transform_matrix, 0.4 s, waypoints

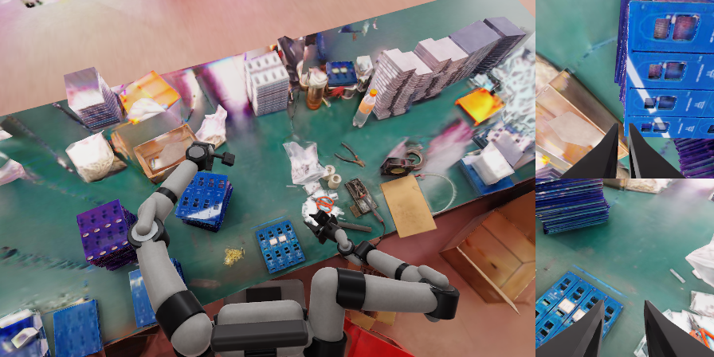R 346 -189 209, 58 66 -47, 76 -65 4, 32. L 564 194 270, 3 13 -99, -99 16 -1, 8. Camera 48 -16 1354, 38 -2 -92, -5 -100 0
right matrix: 0.283 0.760 0.585 0.346 0.381 -0.649 0.659 -0.189 0.880 0.036 -0.473 0.209; gripper: 0.032
left matrix: -0.162 -0.986 0.028 0.564 -0.978 0.164 0.127 0.194 -0.129 -0.007 -0.992 0.270; gripper: 0.008

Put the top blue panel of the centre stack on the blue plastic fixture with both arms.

right matrix: 0.299 0.717 0.630 0.349 0.307 -0.698 0.647 -0.188 0.903 0.000 -0.429 0.216
left matrix: -0.194 -0.981 0.027 0.577 -0.972 0.196 0.134 0.197 -0.136 0.000 -0.991 0.268; gripper: 0.000
